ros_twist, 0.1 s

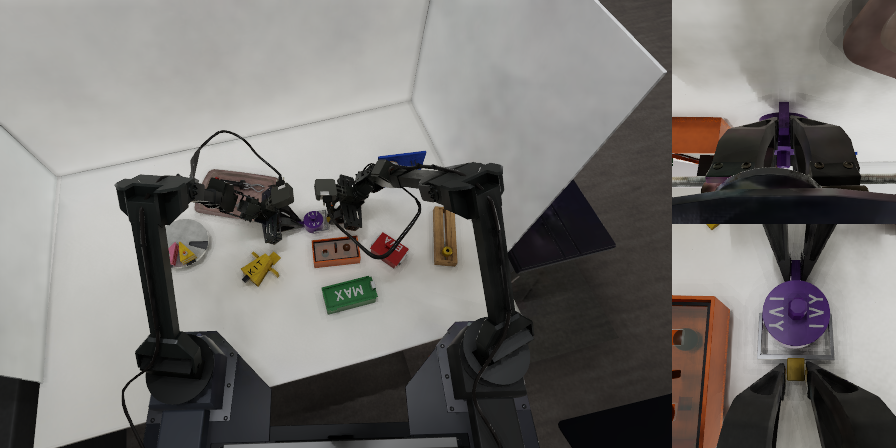R 389 -4 25, -4 53 -84, 100 8 0, 13. L 382 92 20, 5 -72 -70, 100 7 0, 7. Camera -118 6 942, 47 -2 -88, -5 -100 -1

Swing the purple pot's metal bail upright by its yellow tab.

right_twist: {linear: {x: 0.002, y: 0.037, z: 0.053}, angular: {x: 0.08, y: 0.02, z: 0.01}}
right_gripper: {position: 0.009}
left_twist: {linear: {x: 0.000, y: 0.000, z: 0.000}, angular: {x: 0.00, y: 0.00, z: 0.00}}
left_gripper: {position: 0.000}
